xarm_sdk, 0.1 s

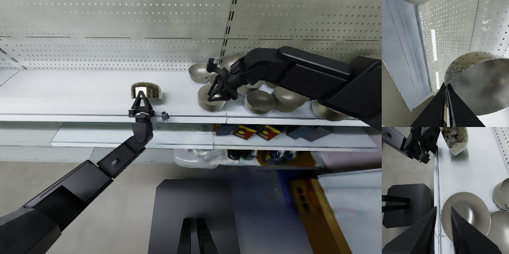R 532 -54 108, 8 61 -79, 99 -10 2, 27. L 548 214 105, 79 0 61, 61 -1 -79, 4. Base. Camera 217 24 428, 49 0 -87, 0 -100 0
right.set_servo_cartesian([532.4, -54.2, 107.6, 178.5, -38.1, 85.2])
right.set_gripper_position(227)
left.set_servo_cartesian([548.4, 214.4, 104.7, -52.2, -0.2, -90.3])
left.set_gripper_position(37)
base.move(0.0, 0.0, 0.0)

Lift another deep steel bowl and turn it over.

right.set_servo_cartesian([533.0, -53.4, 105.5, 178.8, -38.4, 84.9])
right.set_gripper_position(237)
left.set_servo_cartesian([550.3, 213.1, 102.2, -53.4, 0.3, -90.0])
left.set_gripper_position(144)
